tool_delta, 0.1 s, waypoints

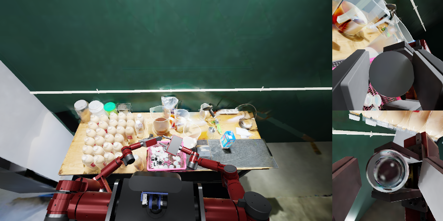R -15 1030 551, -91 -6 41, -41 26 -87, 51. L -44 1019 561, 83 27 48, 50 -75 -44, 35. Camera 1269, 1 77 64, 100 -1 0

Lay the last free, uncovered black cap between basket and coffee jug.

R500501453501500499499 L517428507530490507494
